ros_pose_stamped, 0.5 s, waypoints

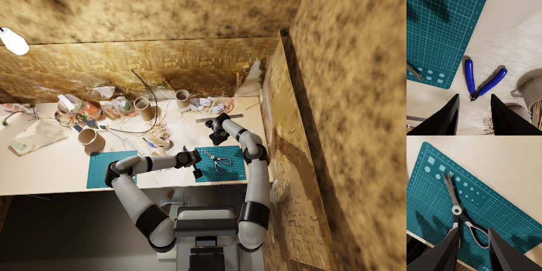R 463 -70 113, -8 13 -99, 57 -80 -16, 31. L 369 83 96, 22 9 -97, -40 92 -1, 34. Camera -12 -2 1251, 42 1 -91, -2 -100 -2
right_pose: {position: {x: 0.4630, y: -0.0704, z: 0.1134}, orientation: {x: -0.949, y: -0.304, z: 0.018, w: 0.076}}
right_gripper: {position: 0.0310}
left_pose: {position: {x: 0.3688, y: 0.0826, z: 0.0958}, orientation: {x: -0.205, y: 0.971, z: 0.019, w: 0.119}}
left_gripper: {position: 0.0341}

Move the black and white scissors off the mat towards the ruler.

right_pose: {position: {x: 0.4258, y: -0.0892, z: 0.1019}, orientation: {x: -0.861, y: -0.488, z: -0.100, w: 0.108}}
right_gripper: {position: 0.0402}
left_pose: {position: {x: 0.3220, y: 0.1593, z: 0.1638}, orientation: {x: -0.219, y: 0.974, z: 0.010, w: 0.057}}
left_gripper: {position: 0.0340}
